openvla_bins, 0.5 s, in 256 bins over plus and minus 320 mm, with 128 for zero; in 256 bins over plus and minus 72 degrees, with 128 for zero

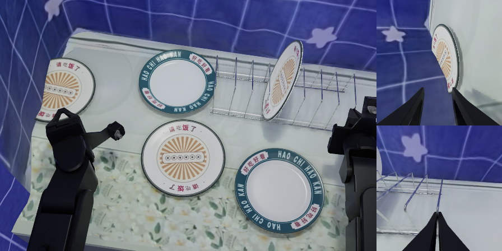R 335 -23 835, 16 -63 76, 99 10 -13, 2. L -258 -13 860, -35 -61 71, 14 72 68, 38. Camera 811, 0 -47 -88

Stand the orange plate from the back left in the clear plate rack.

128 128 128 128 128 128 0 124 132 140 128 128 128 98
